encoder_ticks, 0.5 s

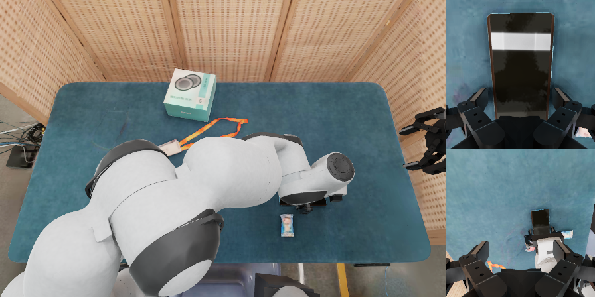R joints -8 -8 -23 -123 14 108 12, 435 -452 305, 2 30 -95, -100 6 -1, 85. L joints -33 41 -23 -107 25 142 -31, 361 -270 10, 0 0 -100, -100 -8 0, 85. Camera 166 -19 859, 37 3 -93, 10 -99 1
1953,1962,1788,646,2203,3275,2186,85,1670,2511,1786,835,2334,3668,1698,85

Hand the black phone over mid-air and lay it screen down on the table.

1953,1962,1788,646,2203,3275,2186,85,1671,2507,1786,829,2333,3668,1698,85
